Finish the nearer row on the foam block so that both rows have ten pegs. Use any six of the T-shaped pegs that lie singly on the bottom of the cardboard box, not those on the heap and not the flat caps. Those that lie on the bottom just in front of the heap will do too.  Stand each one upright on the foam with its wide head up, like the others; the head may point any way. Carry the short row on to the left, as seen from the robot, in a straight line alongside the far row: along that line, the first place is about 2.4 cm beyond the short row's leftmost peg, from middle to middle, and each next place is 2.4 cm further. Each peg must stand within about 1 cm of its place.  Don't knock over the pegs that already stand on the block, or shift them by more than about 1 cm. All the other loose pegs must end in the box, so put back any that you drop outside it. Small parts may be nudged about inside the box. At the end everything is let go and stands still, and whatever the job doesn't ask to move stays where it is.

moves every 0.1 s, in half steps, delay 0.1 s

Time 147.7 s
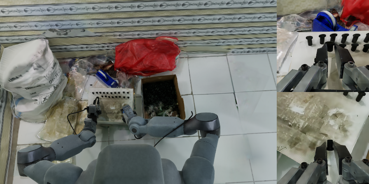C571 R484859340475586544587500549012e586759297 L438856366508534593600500491012e385763259

R500510500 L499512512
R500520500 L499526526
R500522500 L497528522
R502518500 L493520512e519524487
R500510500 L494516502e515520479
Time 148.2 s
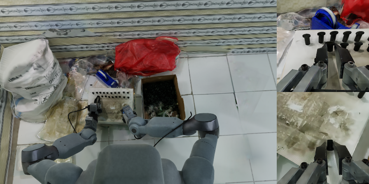C571 R484862340475586544587500549012e585760297 L439860370509534593600500491012e388765260

R502506498 L494514498
R500504498498500500514 L496508500500498502514
R500502498498500500507 L498504500500500502507
R500502500500500500505 L498504498500500500505
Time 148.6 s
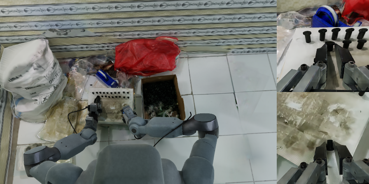C571 R484863340476587544587500548016e585760297 L439862370508534594600500491016e390768258

hold
hold
hold
R500482498 L499490486
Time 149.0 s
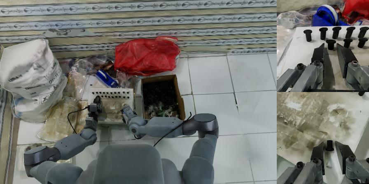C571 R484863340476587544587500548019e585760297 L438863370508534594600500491019e390767258

R502464496 L499480474
R504458498500500500540 L503480470498512510500
R508462500500500500540 L511486471497526518500e467474478
R514470499500498500531 L511488477497530522500e467472480
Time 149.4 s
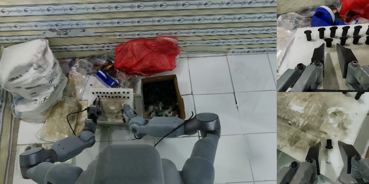C571 R485858339476587543588500548039e587759297 L439860365512535593599505485019e386764256

R516474501502498502512e526494489 L509488480497528522500
R518480501e525496487 L517488483497530522500
R518484495 L519490485497530522500
R520486495 L521492487497530522500
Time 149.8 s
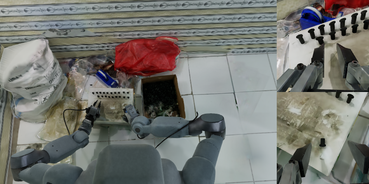C571 R489854339475586544587500549060e592757295 L441859361525541588591520464019e380758254

R522486499 L523494487497530522500
R524486501 L524494489497530522500
R524486499 L524496489497530522500
R524488499 L524496489497530522500
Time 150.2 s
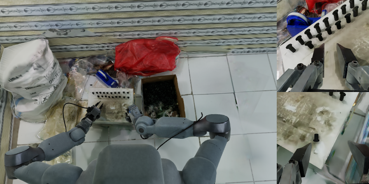C571 R493852338475587544587500549060e597755294 L446858358536548580577533445019e377753257

R526488499 L526496489495530522500
R526490501 L526496489495530522500
R526490501 L528494491497530522500
R526490499 L528496491497530522500e494488508
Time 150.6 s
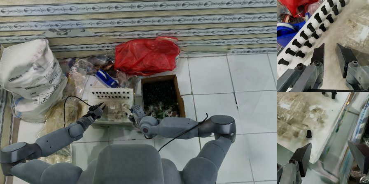C571 R499850338475586544587500549060e601752292 L451859356543558569556542429019e374748260

R528490499 L528496491497530522500e496490510
R526492499e527490481 L526494495499528522500
R526492499e525490481 L528494493499528524500
R526492497 L529496489497528524500
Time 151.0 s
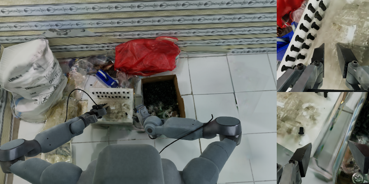C571 R504849338475586544587500549060e606750290 L456859354546567558532549419019e374746263

R526490497 L534496490497528524500
R526490499 L536496490497528524500
R526490501 L537496488497530522500
R528492499 L535496488497530524500
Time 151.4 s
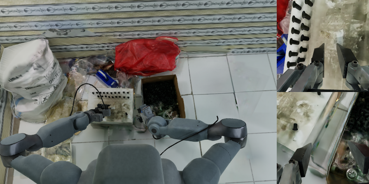C571 R509847337475586544587501549060e610747287 L461860351543577547506550414019e375744269

R528490499 L534496490497528526500
R526490499 L538494490497528524500
R526490501 L537496488497528524500
R526492499 L533496488497526526500
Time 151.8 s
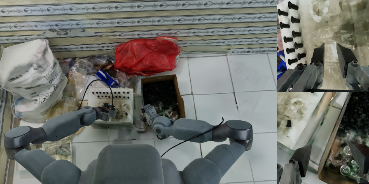C571 R515846337475586544587501549060e615744285 L467860349536585537479546414019e379743277

R526492499 L537496486497528526500
R526490499 L537496486499528526500e534504544
R526488499 L535496486499526526500e538506544
R526490499 L535496482497526526500
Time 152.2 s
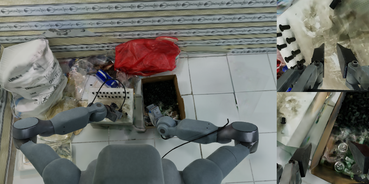C571 R520845337475586544587500549060e618741282 L473860346525592530455538419019e386743287

R524490499 L535494486499526526500
R524490499 L531496487499526528500
R524490499 L531498483499526528500
R522492499 L527496487501524528500
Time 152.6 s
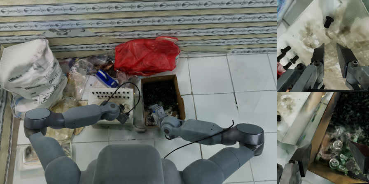C571 R525843336475586544587501549060e622738279 L480859342511596525435526429019e396743298

R520492499 L519498487501522526500
R512494499 L514498493501514518500e539510520
R510494500 L508500496503512518500e533514512
R508494500 L510502492503512518500
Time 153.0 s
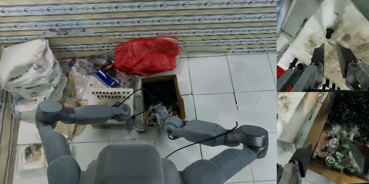C571 R528842336475586544587500549060e624735277 L483859340498597525422515439019e406742306

R510494502 L518500489501514516500
R506496500 L506498496501508512500
R508496500 L504498498505510516500e533510510
R508496500 L504498494507516524500e547512514
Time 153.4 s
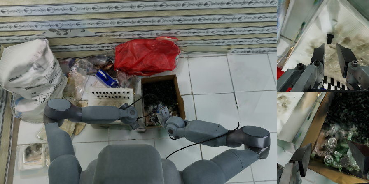C571 R530842336475586544587500549060e625734276 L486858339490596527417507445019e414743309

R508496502 L511502487503514518500
R504496502 L504502496500506508500
L494500504
L496500502
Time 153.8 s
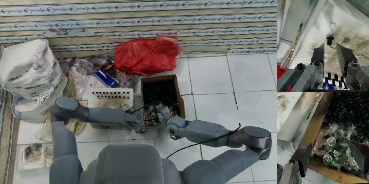C571 R531842336475586544587500549060e625733275 L487858338483594530413500451019e420745311

hold
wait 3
L496514506502504500500
L494528510502506500500
L492532506
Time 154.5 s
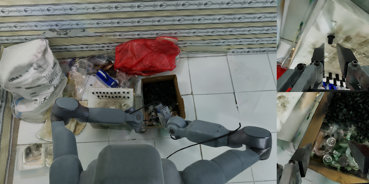C571 R531841336475586544587500549060e626733275 L487860339483594531412500453019e420745311

L492526504
L498516504e493520484
L500510502e491520484
L500506498498500498488
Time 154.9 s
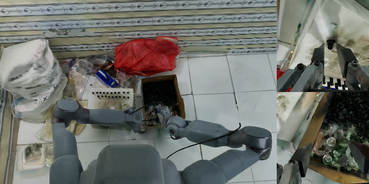C571 R531841336475586544587500549060e626733275 L486864340484593532411500454019e420748309

L498502500498500498488
L496502498500498500492
L500500498
hold
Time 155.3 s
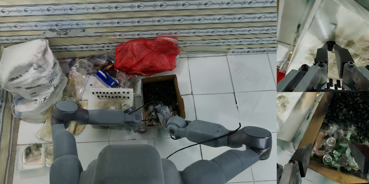C571 R531841336475586544587500549060e626733275 L485864340484594531411500454012e419749308

hold
L500492498
L500484498
L498482506498488490490
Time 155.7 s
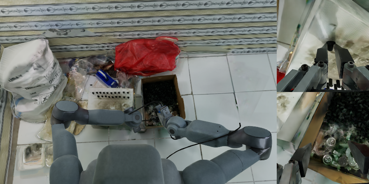C571 R531841336475586544587500549060e626733275 L485864340484594531411500454012e418749308

L495486512497476480490
L489490521499470474490
L489494515499470474490e442524451
L487494519499470474490e443528447
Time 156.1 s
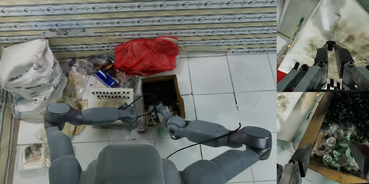C571 R531841336475586544587500549060e626733275 L484861342492596528420510440012e411749304

L487496519499472472490
L483496523501472474490
L479496523501470474490
L479498521501470474490
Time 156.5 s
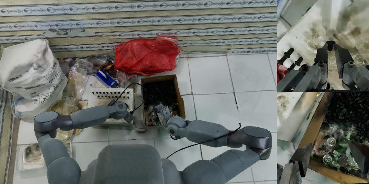C571 R531841336475586544587500549060e626733275 L481861346504596527437524426012e400753294

L475498523503470476490e461522440
L475498521503472476490e467526435
L477498517503470474490
L473498519503470476490
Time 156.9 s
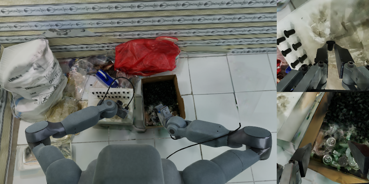C571 R531841336475586544587500549060e626733275 L476861351516594531459534416012e393757283

L473498519503470476490
L471498519505470476490
L465500520505470478490
L465500516503470478490
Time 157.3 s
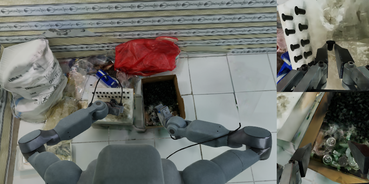C571 R531841336475586544587500549060e626733275 L472860355525589538484542411012e388759272

L465498518505470476490
L461500516505470476490e489516438
L459502514505470478490e491516440
L461502514505470476490
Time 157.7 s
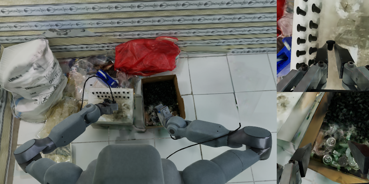C571 R531841336475586544587500549060e626733275 L466859358532583546511546412012e385761262

L461500512505470476490
L456502510505470478490
L458500510507470478490
L458500508507472478500
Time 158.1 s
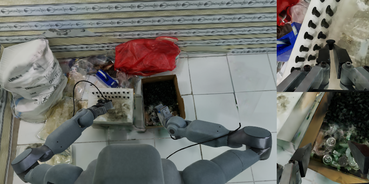C571 R531841336475586544587500549060e626733275 L459859361535574557537545419008e384763252

L458500506507472476500
L456500508507470476500
L456502506507470478506
L460500506507472478500
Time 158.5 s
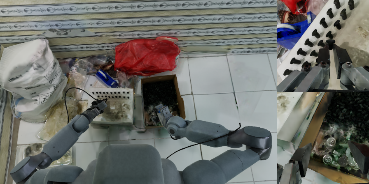C571 R531841336475586544587500549060e626733275 L452858363535564568560541431008e384765244

L460502504507472476500
L460502504507472476500
L462502502507472478500
L462500504507472478500
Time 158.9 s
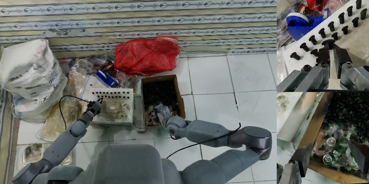C571 R531841336475586544587500549060e626733275 L445857364531554578579532447008e387768237

L462502504509470476500
L464502504509472478500e532526466
L470506499505476480500
L476502501503482486500
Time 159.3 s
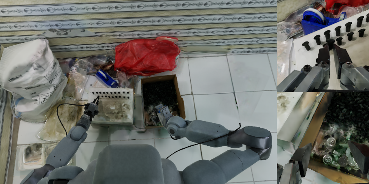C571 R531841336475586544587500549060e626733275 L439856365524544587591520465008e392772231

L478502501503484488500
L482500503505482486500
L482504501505480486500
L488504501502488490500
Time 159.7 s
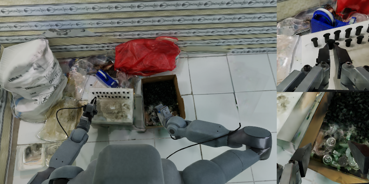C571 R531841336475586544587500549060e626733275 L435856366517539591597511477008e396775228

L488504501503484486500
L482500505507476480500
L492506498503482486500
L494504498500494498500
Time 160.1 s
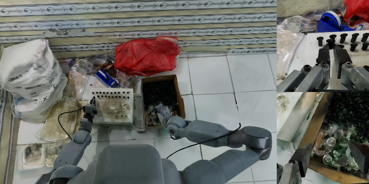C571 R531841336475586544587500549060e626733275 L433856366510534594599501490008e401778226

L494500500
hold
hold
L499514514
L499530526
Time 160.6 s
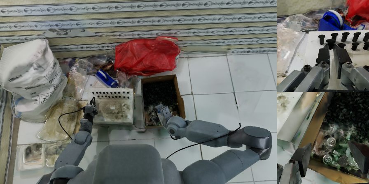C571 R531841336475586544587500549060e626733275 L432857366508534594600500491008e402778226

L503532522
L502528508
L502520500
L504516500
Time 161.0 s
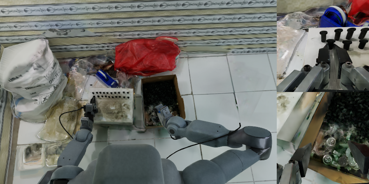C571 R531841336475586544587500549060e626733275 L432862369508534594600501492008e405781230

L504508500498500498514
L504504500498500498511
L504500502500500498508
hold
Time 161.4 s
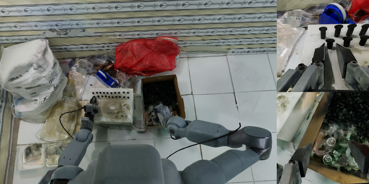C571 R531841336475586544587500549060e626733275 L432863369508535594600500492018e406781230

hold
hold
L501490488
L499482476
L496466460
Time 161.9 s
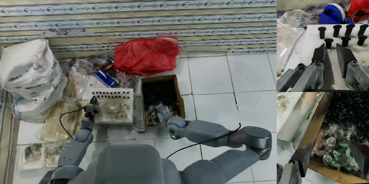C571 R531841336475586544587500549060e626733275 L432863368508535593600500492018e405780228

L496456450
L497442442500502500540
L499436438500502500540
L499434444502500500532
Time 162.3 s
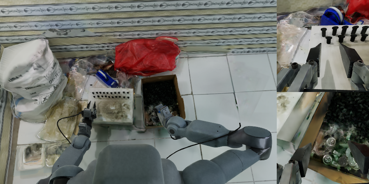C571 R531841336475586544587500549060e626733275 L430854358508535593600500491038e399774219

L504442448502500498513e475460445
L505464470
L502484490
L500494502
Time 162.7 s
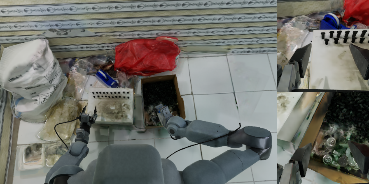C571 R531841336475586544587500549060e626733275 L431846349508535593600499491060e394768211

hold
hold
hold
hold
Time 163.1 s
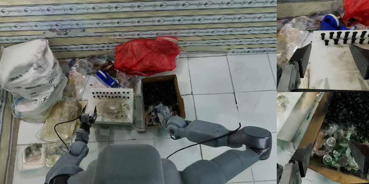C571 R531841336475586544587500549060e626733275 L431846350508535593600499491060e394768211

hold
hold
hold
hold
